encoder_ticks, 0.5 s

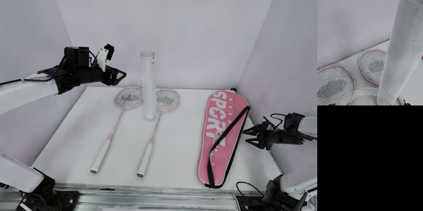R joints -29 84 38 -29 -47 20, 282 -412 75, 50 56 -66, 44 49 75, 45. L joints -25 82 72 -10 11 2, 411 188 329, 77 -54 -34, -57 -82 2, 66. Camera -177 1 658, 75 1 -66, 3 -100 1
1720,3002,2478,1714,1513,2271,45,1768,2982,2871,1931,2170,2069,66

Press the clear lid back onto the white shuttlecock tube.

1720,3002,2478,1714,1513,2271,45,1641,3113,3252,1673,2063,2035,65
